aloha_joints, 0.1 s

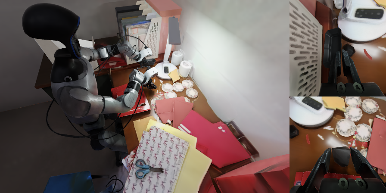R joints -63 1 47 28 82 35 -62, 363 66 56, 66 11 -75, 18 -98 2, 45. L joints -44 52 -17 8 -60 67 26, 387 271 69, 65 21 -74, 1 -97 -26, 2. Camera 150 -427 647, 18 57 -80, 95 -30 0
[-0.769, 0.911, -0.298, 0.148, -1.045, 1.164, 0.455, 0.03, -1.106, 0.013, 0.813, 0.491, 1.426, 0.613, -1.081, 0.55]

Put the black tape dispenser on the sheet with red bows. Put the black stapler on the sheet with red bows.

[-0.776, 0.917, -0.290, 0.144, -1.048, 1.162, 0.455, 0.00, -1.109, 0.013, 0.805, 0.487, 1.434, 0.611, -1.089, 0.00]
